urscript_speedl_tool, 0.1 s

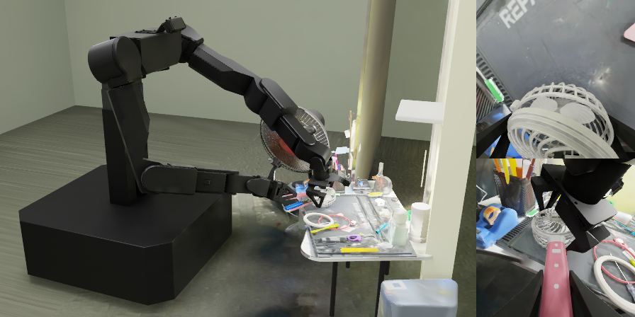R 182 745 1694, 89 34 29, 37 -19 -91, 27. L 296 774 1733, 14 96 24, -47 28 -84, 92. Base. Camera 806, 0 34 94, 100 0 0

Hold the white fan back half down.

speedl(in_tool([0.004, -0.001, -0.003, 0.00, 0.00, 0.00]), a=5) # right
rq_move(255) # right
speedl(in_tool([0.000, 0.000, 0.000, 0.00, 0.00, 0.00]), a=5) # left
rq_move(101) # left
set_base([0.000, 0.000, 0.00])
